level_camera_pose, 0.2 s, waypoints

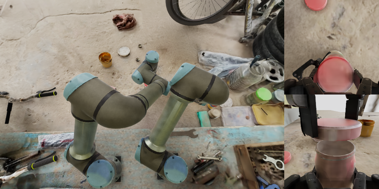R 66 1070 501, -93 34 12, 13 0 99, 59. L 70 981 499, -1 100 0, -55 0 84, 69. Camera 1132, 2 93 38, 100 -2 0
R516767375407534512513500599059 L517745375499600500445500584069

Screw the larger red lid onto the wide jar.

R516767375407534512513500599043 L517748375499600500445500584053
